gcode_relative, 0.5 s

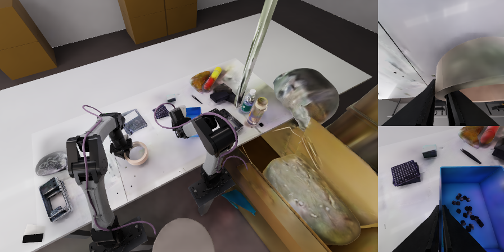R 369 -265 68, 68 -29 -67, -40 -92 0, 5. L 323 79 45, -28 6 -96, -22 -98 0, 16. Camera -167 -14 873, 49 -28 -82, -50 -87 0

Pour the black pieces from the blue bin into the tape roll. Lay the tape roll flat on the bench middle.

T1 G91 G1 X0.0 Y0.0 Z0.0 A0.0 B0.0 C0.0 S0.0
T2 G91 G1 X-0.2 Y0.0 Z-15.1 A0.1 B0.3 C0.0 S0.0
